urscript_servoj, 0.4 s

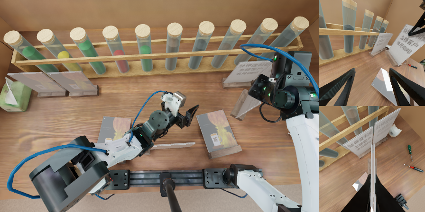R joints -3 70 70 -62 16 25, 282 -317 255, 44 -31 -84, -55 -83 2, 6. L joints -53 93 29 52 -2 -19, 273 -84 169, 64 -74 -21, -67 -67 31, 72. Camera 62 27 786, 31 -1 -95, -2 -100 0
servoj([-0.0529, 1.2223, 1.2263, -1.0749, 0.2832, 0.4311]) # right
rq_move(238) # right
servoj([-0.9191, 1.6311, 0.5013, 0.9118, -0.0394, -0.3300]) # left
rq_move(58) # left

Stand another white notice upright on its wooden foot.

servoj([-0.3196, 1.1779, 1.0887, -0.9561, 0.0887, 0.1165]) # right
rq_move(255) # right
servoj([-0.8761, 1.5965, 0.5181, 0.8770, 0.0544, -0.4205]) # left
rq_move(57) # left
